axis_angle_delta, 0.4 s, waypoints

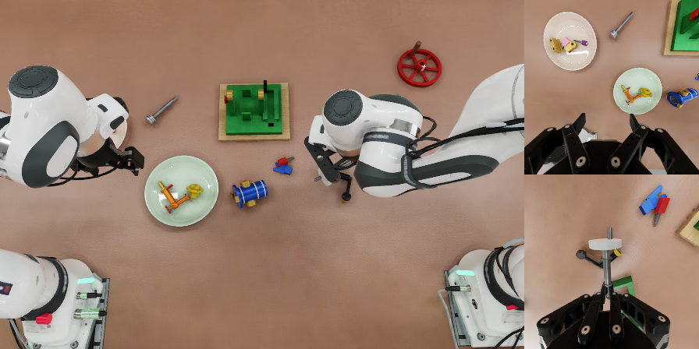R 303 -221 82, 9 -27 -96, 89 46 -4, 12. L 238 353 195, -6 0 -100, 2 -100 0, 88. Camera -66 13 1039, 33 1 -94, -2 -100 -2

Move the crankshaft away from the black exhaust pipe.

right position: 15.5 -1.1 1.6; rotation: 0.50 -0.07 -0.86 16.2; gripper: 0.0
left position: 0.0 0.0 0.0
